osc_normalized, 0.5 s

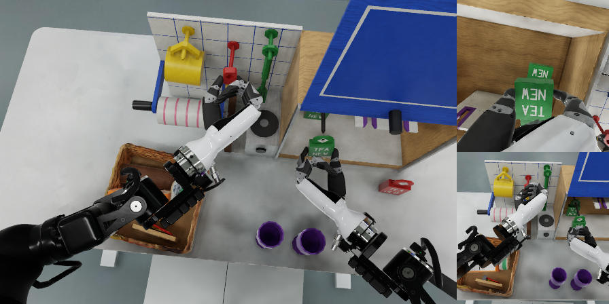R 424 -160 110, 99 -3 -13, 1 98 -18, 45, tips -3 134 203, -1 182 211, -20 118 166, -41 124 160, -62 131 156. L 495 34 218, 98 17 -8, 17 -99 -3, 23, tips 13 121 201, 14 164 216, 27 115 170, 49 119 164, 70 124 158. Camera 176 0 757, 32 3 -95, 13 -99 1

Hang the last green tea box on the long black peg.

[0.000, 0.000, 0.000, 0.000, 0.000, 0.000, 1.00, 0.000, 0.000, 0.000, 0.000, 0.000, 0.000, 0.000, 0.000, 0.000, 0.000, 0.000, 0.000, 0.000, 0.000, 0.000, 0.075, 0.009, -0.007, -0.007, -0.012, 0.002, 1.00, 0.000, 0.000, 0.000, 0.000, 0.000, 0.000, 0.000, 0.000, 0.000, 0.000, 0.000, 0.000, 0.000, 0.000, 0.000]
